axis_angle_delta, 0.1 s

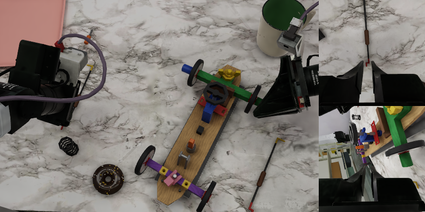R 258 -161 120, -4 91 -42, 25 -39 -88, 13. L 274 258 49, 47 -3 -88, -26 -96 -11, 17. Camera 1 -1 697, 41 6 -91, 4 -100 -5

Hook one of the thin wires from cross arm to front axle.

right rotation: 0.96 -0.29 -0.02 0.1; gripper: 1.2
left position: 0.6 0.1 -0.9; rotation: 0.39 -0.70 0.60 2.5; gripper: 1.6
